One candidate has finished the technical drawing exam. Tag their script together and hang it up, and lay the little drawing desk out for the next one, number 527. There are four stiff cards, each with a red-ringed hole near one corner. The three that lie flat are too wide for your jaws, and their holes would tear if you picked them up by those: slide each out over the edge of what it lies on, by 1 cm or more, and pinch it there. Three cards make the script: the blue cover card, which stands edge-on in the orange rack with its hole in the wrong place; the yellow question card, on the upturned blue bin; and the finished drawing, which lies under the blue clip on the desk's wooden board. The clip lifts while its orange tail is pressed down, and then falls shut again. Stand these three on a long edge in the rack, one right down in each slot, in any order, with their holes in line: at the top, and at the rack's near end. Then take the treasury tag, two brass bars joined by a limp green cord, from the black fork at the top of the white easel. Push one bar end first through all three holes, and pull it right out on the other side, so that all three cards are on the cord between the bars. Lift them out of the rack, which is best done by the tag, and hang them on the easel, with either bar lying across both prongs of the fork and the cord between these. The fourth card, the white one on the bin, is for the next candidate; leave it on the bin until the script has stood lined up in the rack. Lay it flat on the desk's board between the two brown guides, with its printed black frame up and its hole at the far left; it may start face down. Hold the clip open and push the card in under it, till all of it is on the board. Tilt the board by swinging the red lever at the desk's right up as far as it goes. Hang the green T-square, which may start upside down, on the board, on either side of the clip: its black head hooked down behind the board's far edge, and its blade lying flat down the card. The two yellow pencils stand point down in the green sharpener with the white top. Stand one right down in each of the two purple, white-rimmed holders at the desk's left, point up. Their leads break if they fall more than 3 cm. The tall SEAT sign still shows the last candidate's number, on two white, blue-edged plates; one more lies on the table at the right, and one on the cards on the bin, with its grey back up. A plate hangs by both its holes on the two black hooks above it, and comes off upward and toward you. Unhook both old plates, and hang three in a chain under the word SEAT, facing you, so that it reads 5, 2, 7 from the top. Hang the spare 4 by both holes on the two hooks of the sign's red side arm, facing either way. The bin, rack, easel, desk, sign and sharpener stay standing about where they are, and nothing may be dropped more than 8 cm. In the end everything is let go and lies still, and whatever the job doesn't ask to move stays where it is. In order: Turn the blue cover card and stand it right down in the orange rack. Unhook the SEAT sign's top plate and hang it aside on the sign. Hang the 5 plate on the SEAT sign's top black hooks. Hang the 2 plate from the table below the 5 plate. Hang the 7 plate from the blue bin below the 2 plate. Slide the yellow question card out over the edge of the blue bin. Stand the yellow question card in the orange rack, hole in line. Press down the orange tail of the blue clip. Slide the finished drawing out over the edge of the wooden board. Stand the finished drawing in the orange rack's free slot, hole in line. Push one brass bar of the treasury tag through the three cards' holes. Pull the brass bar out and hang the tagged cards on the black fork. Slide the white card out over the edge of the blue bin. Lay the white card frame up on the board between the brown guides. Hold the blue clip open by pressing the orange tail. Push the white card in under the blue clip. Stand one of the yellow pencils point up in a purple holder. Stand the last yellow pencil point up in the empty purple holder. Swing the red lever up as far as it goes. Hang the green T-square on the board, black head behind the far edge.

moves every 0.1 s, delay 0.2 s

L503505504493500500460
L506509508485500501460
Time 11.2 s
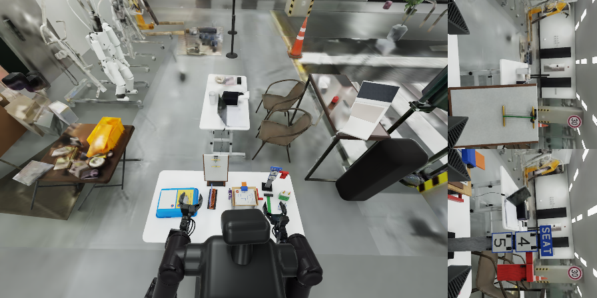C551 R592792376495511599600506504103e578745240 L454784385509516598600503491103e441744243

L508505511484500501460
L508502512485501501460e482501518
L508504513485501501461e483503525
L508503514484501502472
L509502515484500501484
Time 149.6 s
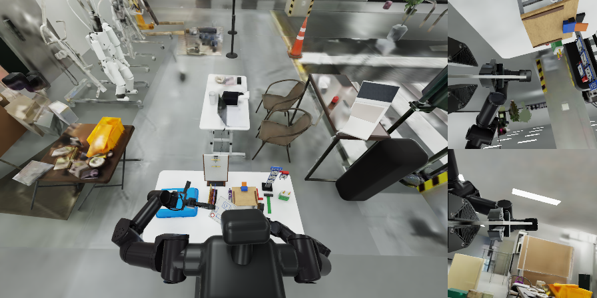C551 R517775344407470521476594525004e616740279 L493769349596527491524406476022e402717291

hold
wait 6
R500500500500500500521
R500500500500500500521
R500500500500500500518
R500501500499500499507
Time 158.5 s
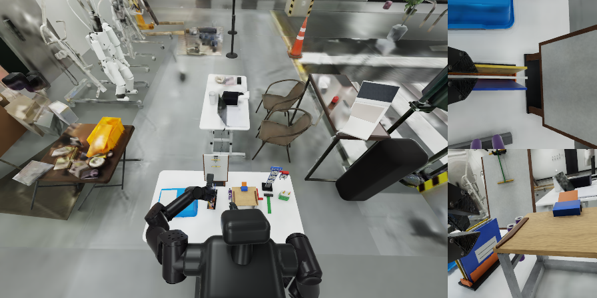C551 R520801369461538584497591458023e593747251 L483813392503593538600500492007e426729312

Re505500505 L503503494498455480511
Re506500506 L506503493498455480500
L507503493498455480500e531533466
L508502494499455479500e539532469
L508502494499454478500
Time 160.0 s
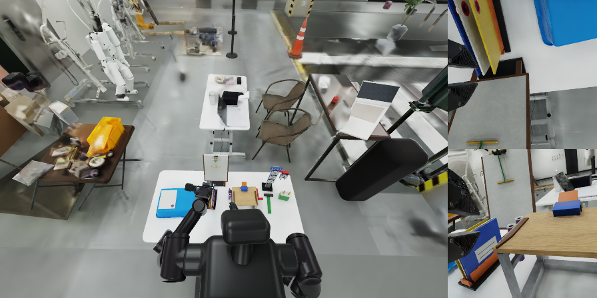C551 R520801369461538584497591458023e596747254 L482797403513579560515439577021e440747287

L495474518511501497500
L497470521513502495500
L495473518511502496500
L495474518511501496500
L496470521514501495500
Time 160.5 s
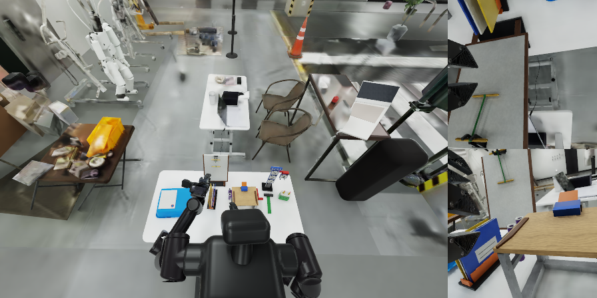C551 R520801369461538584497591458023e596747254 L480783414520563575512423562021e436746286

L496475518511501496500
L496480519511501497500
L498479522512502496500
L498481520511501496500
L498487512506500498500
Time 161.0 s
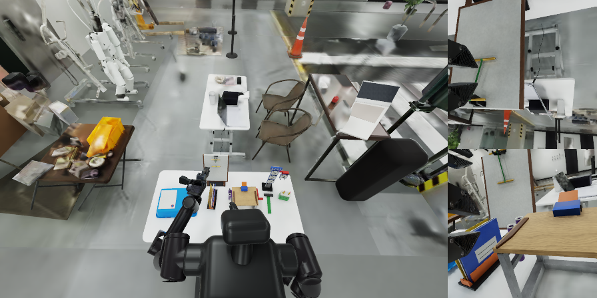C551 R520801369461538584497591458023e596747254 L479772423527545585507411544021e434746287

L502495511505501498500
Re504500504 L504496514506501498500
Re504500505 L503499514505501498500
L506497511505501498500
L504497509504501498500e508502505
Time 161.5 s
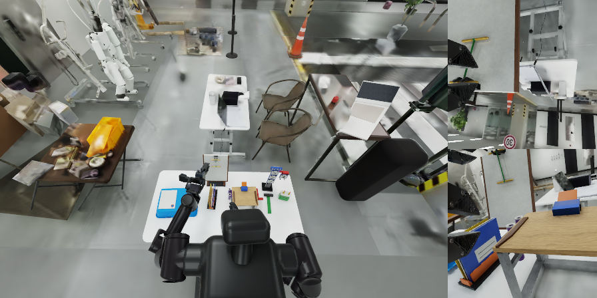C551 R520801369461538584497591458023e597747255 L479769430529533590503406534021e435745289

L505498508503501499500
L502497509504500499500
L503496509504500498500
L504497507503501498500
L504497504
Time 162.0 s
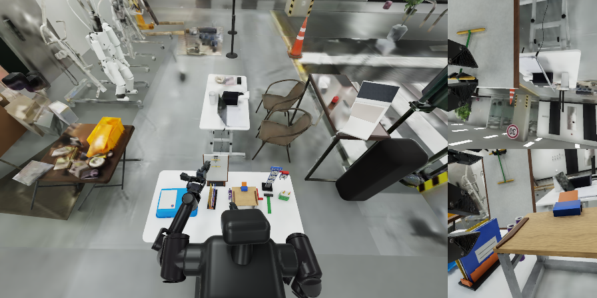C551 R520801369461538584497591458023e597747255 L480769434530527591501404528021e438746292

L502497502
L503496501
L503496501
L503496501
L502497500
L501498500
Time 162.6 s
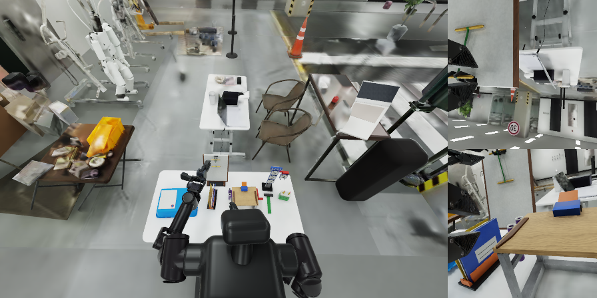C551 R520801369461538584497591458023e597747255 L480769436531525592501403526021e439745293

hold
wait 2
L502501506
L504503513500500501500
L505504516
L505503517500499501500
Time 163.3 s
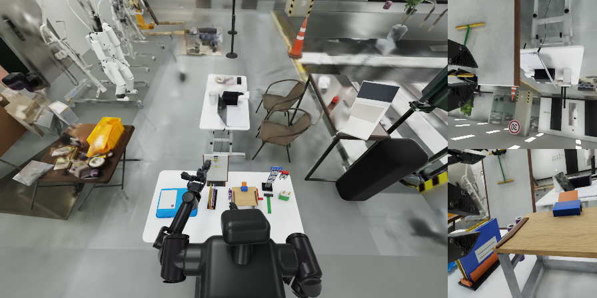C551 R520801369461538584497591458023e597747255 L481769437531525592500403526021e439745294

L503502511
L502500506
L499501502500500501479
L498501501500500501479
L499501500500500500486
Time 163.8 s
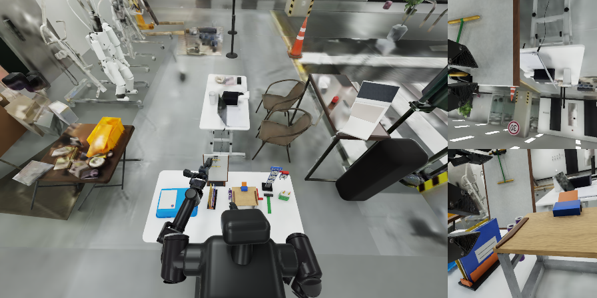C551 R520801369461538584497591458023e597747255 L483770442531525592501403526015e442744300

L499501500500500500495
L499501500500500500495
L499500500500500500495
R488508501 L499495500
R476517501 L499490500
R467521501 L500486501
R478514502 L499490501e493497502
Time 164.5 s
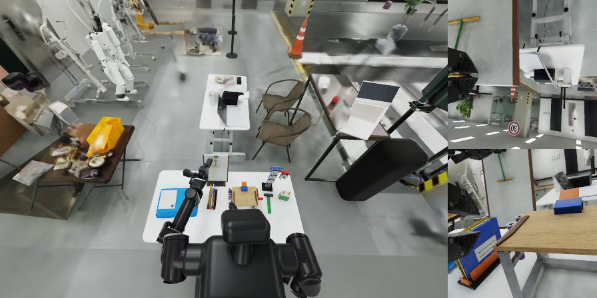C551 R516804369462538584497591458023e593748257 L483768442531525592502403526005e441744299

R478513504 L499496489e491500491
R474518505 L500498477
R467521505e472505521 L502502470
R478513504e484503519 L500504480
R488505506 L495507477
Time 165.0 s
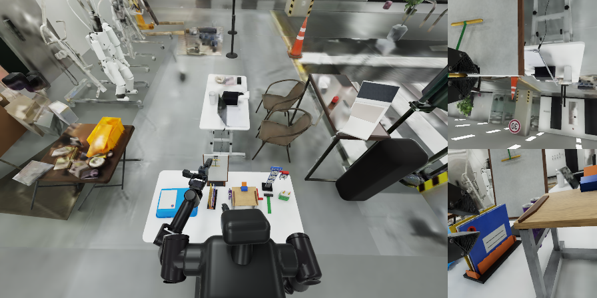C551 R505813371462538584497591458023e583751261 L483765437531524592501403525005e439744295

R493503507 L490508470
R494503505 L489511469
R493502505e498500513 L486516472
R494503505e499500515 L481518474
R494502506 L477522473499501500495
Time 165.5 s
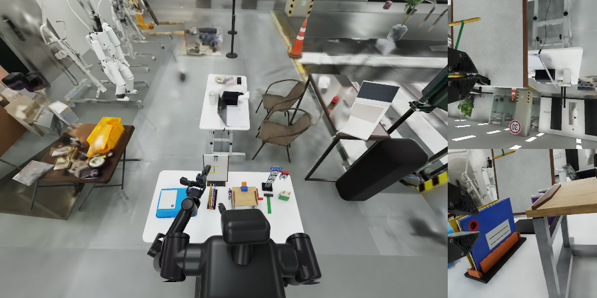C551 R500816373462538584497591458023e578752268 L480768425531524592501403525005e434746284

R498502504 L485516482
R496502503 L484515482
R495502503 L483516479
R494502504e498500513 L477522474499501501495
R496502503e501499513 L485516482
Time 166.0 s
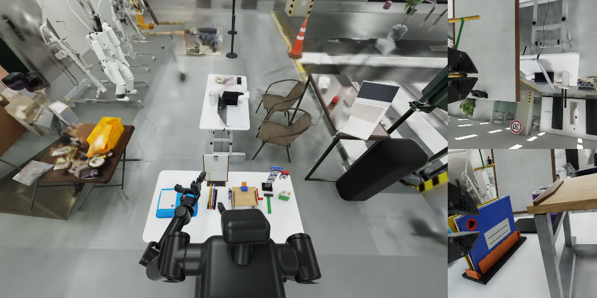C551 R499818376462538584497591458023e577752272 L470776414532524592501403525005e427743274

R496500504 L483516482
R498502504 L483516478
R497503503 L477523474499501500495
R496501502 L485517482
R496501502e500499511 L483516482e497496487
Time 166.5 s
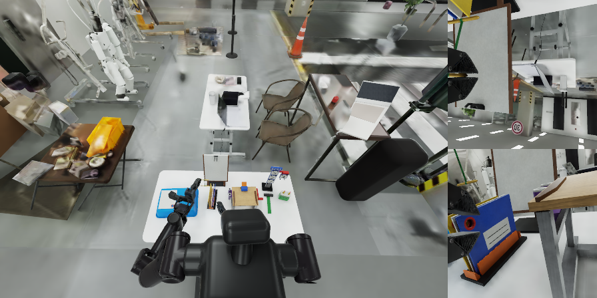C551 R498819377462538584497591458023e577752276 L463783405534524591502403524005e422740267

R496502503e500499512 L482516479e497495486
R496500505 L476524474
R498501503 L484517482
R496501501 L488520484499501500495
R496501501 L489524483
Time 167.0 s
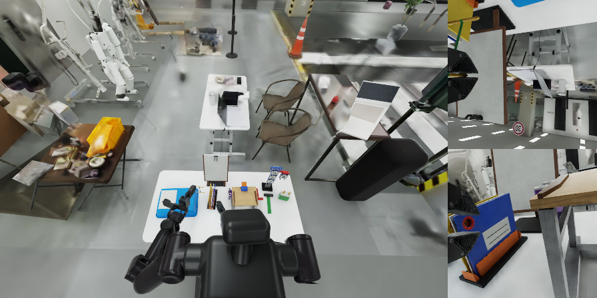C551 R496820379462538584497591458023e576751280 L453792395534525591503403526005e418737261

R496501502e499499509 L485533480
R497500501e501499510 L492522487
R498499502 L498525493499501500495
R499500502 L503531496
R499501501 L504539496
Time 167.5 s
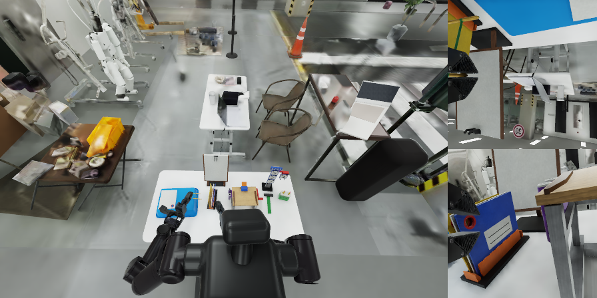C551 R495820379461538584497591458023e576751282 L448802389535524590502403525005e418737260

L504523499
R498500500 L506519501499501499495
R498500500e501499508 L508520502
R498500500e502498509 L509522501
R499498501 L509517502
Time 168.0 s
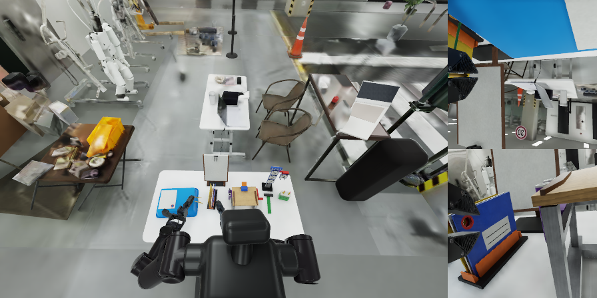C551 R495821380462538584497591458023e576751283 L450815387537525590502403526005e422741266

L506513502
L508507501
R500502499 L509502500
L510500500
L509501499
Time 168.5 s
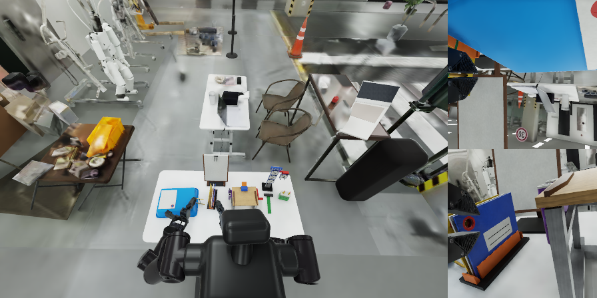C551 R495820380461538584497591458023e576750285 L453822387537525590502403526005e427744270

Re502498507 L509501499
Re502498508 L509501499
R499498501 L507501499
L504501499
L502501499
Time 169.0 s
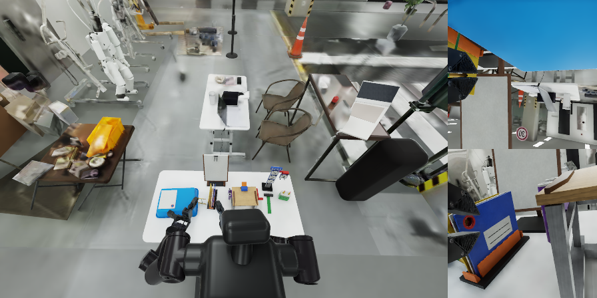C551 R495820380461537584497591458023e577750286 L457822387537525590502403526005e428744270

hold
hold
hold
hold
hold
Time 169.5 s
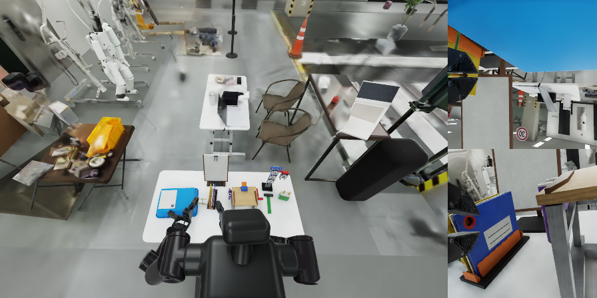C551 R495820380461538584497591458023e577750286 L458822387537525590502403526005e429745269

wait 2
L507500500500501502495
L514500500500502503495
L520499499
L520500499
L522500498
L523499498
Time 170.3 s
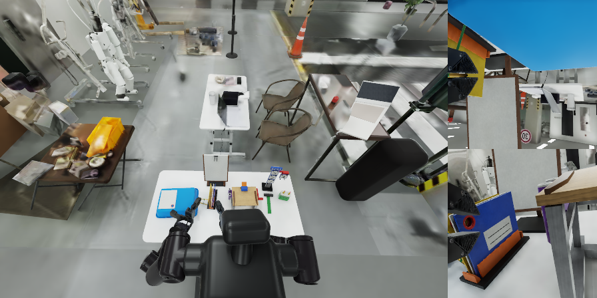C551 R495820380461538584497591458023e577750287 L463822387538526589505403526006e430745268

L515499499
L512499499
L511499499
L514498499
L512499499
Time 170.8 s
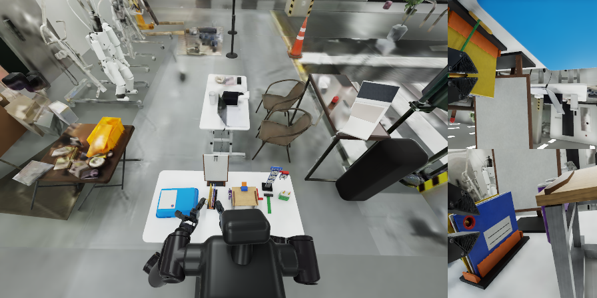C551 R495820380461538584497591458023e577750287 L471822386538526589505403526006e433747267

L509500499
L508500499
L508500499
L508500500
L508500500
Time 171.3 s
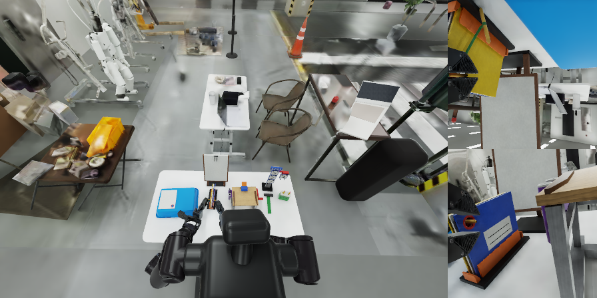C551 R495820380461538584497591458023e577750287 L476822386538526589505403526006e435747266

L506500500
L503500500
L502500500
hold
hold
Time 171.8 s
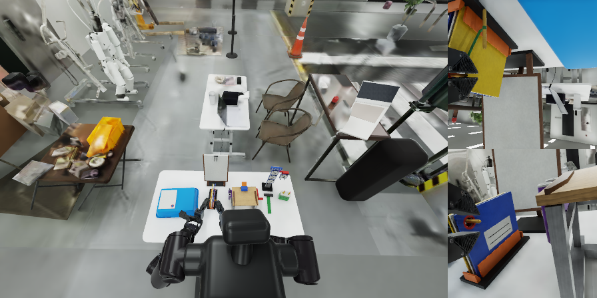C551 R495820380461538584497591458023e577750287 L478822386537526589505403526006e436748266

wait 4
R499501504499501501500
R499502508
R498501509
R497500508
R497501507
R497501508
R498500506
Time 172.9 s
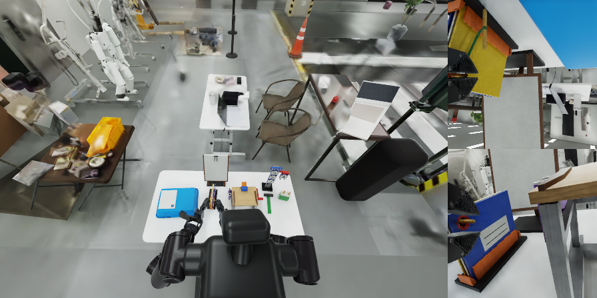C551 R495822383462538584496590457023e575750288 L478822386538526589505403526006e436748266

R498499504
R497500502
R498500502e497498507
R498500501e498498507
R498498501501500500477
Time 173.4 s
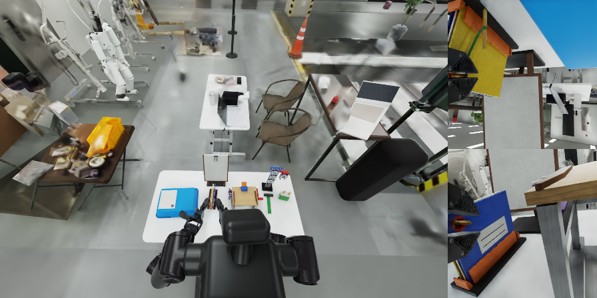C551 R494822385462538584496590457023e574749290 L478822386538526589505403526006e437748266

R500500500501501500477
R500501499500500500484
hold
hold
hold
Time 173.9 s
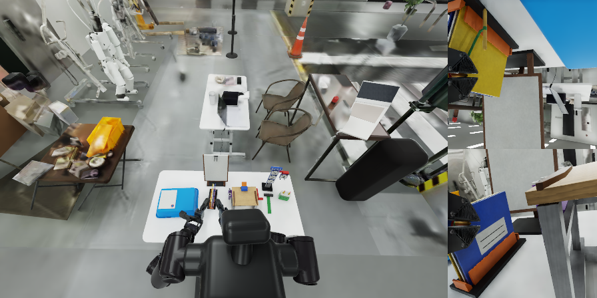C551 R494822385462538585496591458006e574749291 L478822386538526589505403526005e437748266

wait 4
L500500500500500500517
L500500500500500500517
L500500500500500500515
L499502499500500501507
L499503498
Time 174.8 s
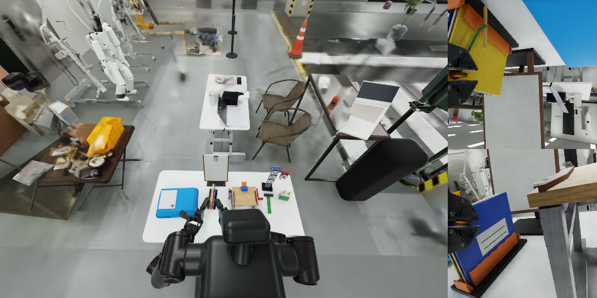C551 R494821385462537585496591458006e574749291 L479821386538525589505403525016e437748266

L499504498
L499504498
L499504498
L487500491
L474496484
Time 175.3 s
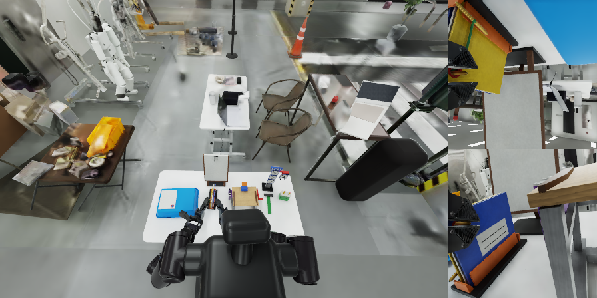C551 R494821385462537585496591458006e574749291 L479821386538524589505403524019e436748265

L472496486
R507499501501501500496 L468494493499500504500
R513499500501502500496 L465493496499501507500
R513500499 L465493498499500507500
R516500498500505500496 L469497505498501511479
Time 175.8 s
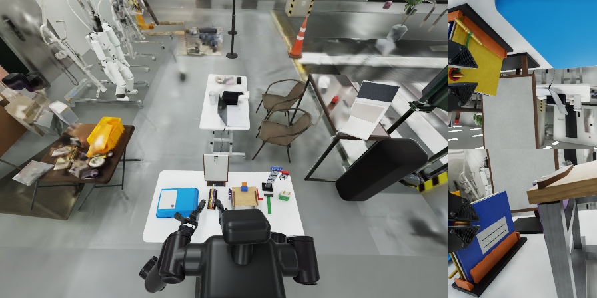C551 R495822385462538585495590458006e574749291 L469820381539528588509404527021e429744262

R520499497500508500496 L469499512497503515479
R519499494500508500496e504502493 L465497517498504518485
R520500494500508500496e504501494 L465495520498504518500
R514499496501506500496 L466496519497504518500
R509499497500505500496 L467495519498504518500
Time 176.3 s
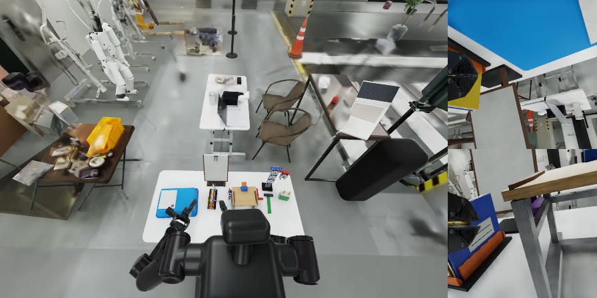C551 R503822382472538588491590458006e577750287 L454821384535542584533411531000e421739263

R505485501500498500496 L469495518498504517500e490493513
R500469505500492500496 L470496517498503516500
R503472508502494500496 L477495514499501510500
R495472512502495500496 L477495514499502511500
R486471512501494500496 L475499514497504514500
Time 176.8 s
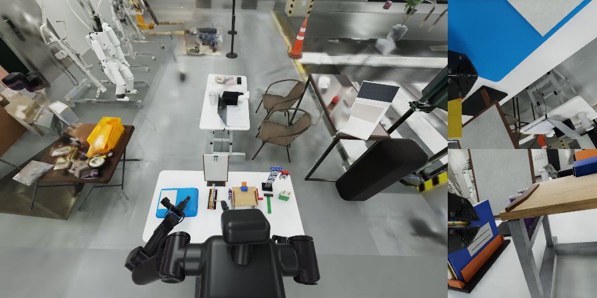C551 R506816381470539587492590457006e583750287 L441822391527555579560426531000e415736270

R488473513503495500496 L478496513499502511500
R489474514502496500496 L478495514498503510500
R486473514501496500496 L476499513496506512500
R487473514502497501496 L477494515498504509500
R492473517 L476493516497505509500
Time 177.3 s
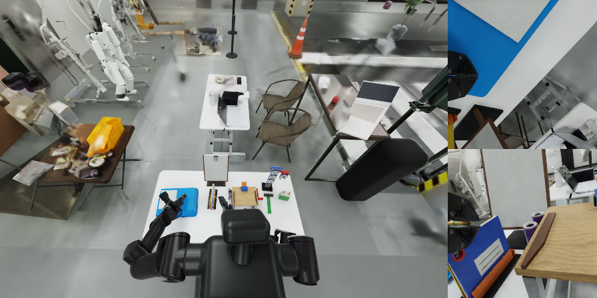C551 R500806385463539584496590456005e588747293 L432823395520565574575442530000e412733276

R494469519 L475498514495507512500
R495471518 L476493516498505509500
R495470518 L478493516498505508500
R496468519 L475498514495507511500
R495469518 L479494515497505509500
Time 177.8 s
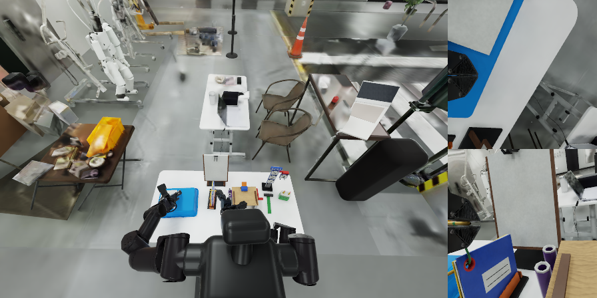C551 R497795392461540583497590456005e588745299 L422824400516573567587458525000e410729286

R497467514 L479491518498505509500
R498463511 L476496515495507511500
R497466511503500501496 L481494515497505508500
R500467511 L482492518498505508500
R501464509 L478497515496507511500
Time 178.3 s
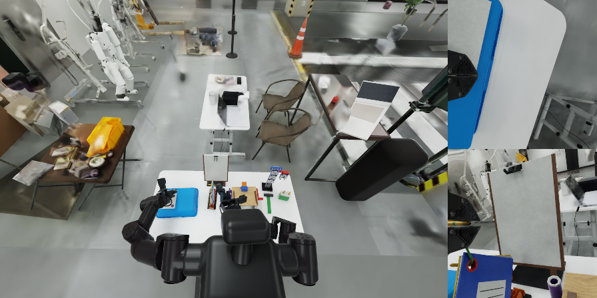C551 R496782397461539583496590456005e588742305 L411825405509581558596477517000e410725296

R500466509 L482494515497505508500
R503474520503498500496e506494508 L482493518497505508500
R508481529501497500496 L476497517495507511500
R510483527 L484495516498505507500
R510487528502499500496 L496493512
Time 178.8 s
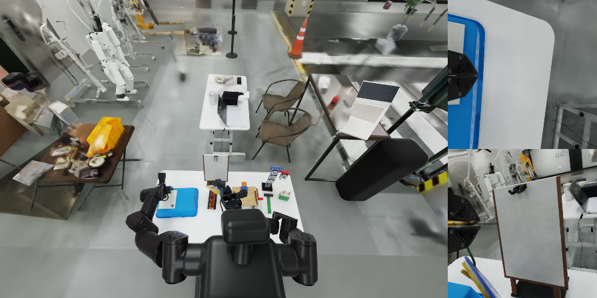C551 R496771402459540582498590456005e590739309 L401826409500586550600496507000e414722307

R508491532502497500496 L500496504
R512489530 L500497502
R507490530502499500496 L500497503
R501493531 L499498502
R504490526 L500499501
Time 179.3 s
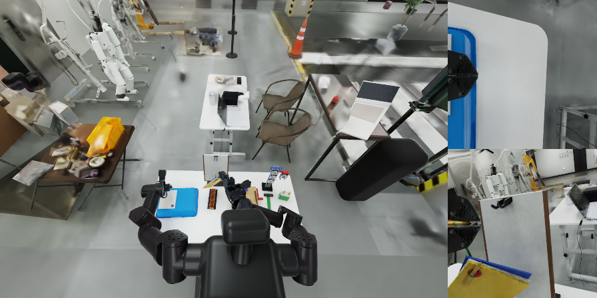C551 R500768415456540580500590455005e593735314 L398824412498587550600500504000e417720312

R498490521 L500499501
R494494520
R495493521
R497491514
R498492511
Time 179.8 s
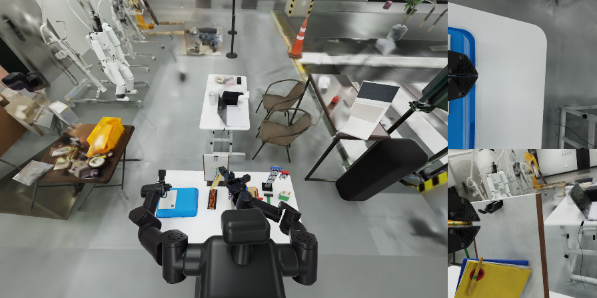C551 R501768425456540581500590456005e591733318 L398824413498587550600500504000e416720312

R497493512
R498493513
R497493511
R497493510
R497493510
